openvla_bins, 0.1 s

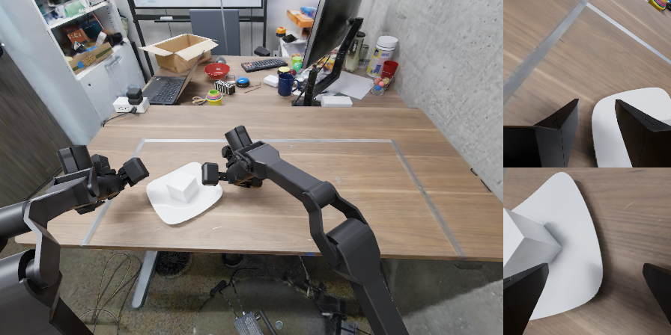R -90 46 746, -52 29 81, 85 9 51, 86. L -369 36 714, 5 -11 99, 86 -50 -9, 33. Camera 632, -1 -69 -72

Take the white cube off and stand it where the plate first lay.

128 128 128 128 128 128 254 128 127 127 128 128 128 99
